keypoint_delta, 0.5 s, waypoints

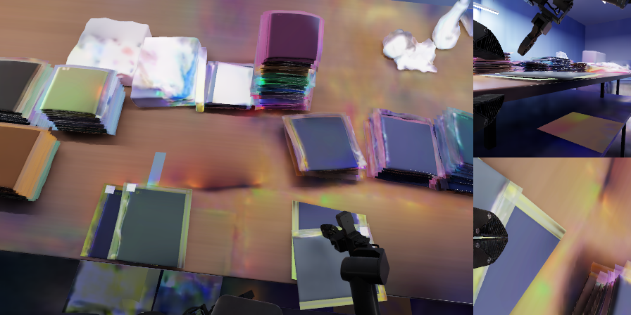R 387 1244 345, -28 79 54, 89 0 46, 0. L 82 1319 98, 89 6 45, -5 100 -5, 45. Camera 1343, 2 88 48, 100 -2 0

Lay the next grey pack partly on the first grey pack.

R500498501501500501501500501 L599510502520495459517486455
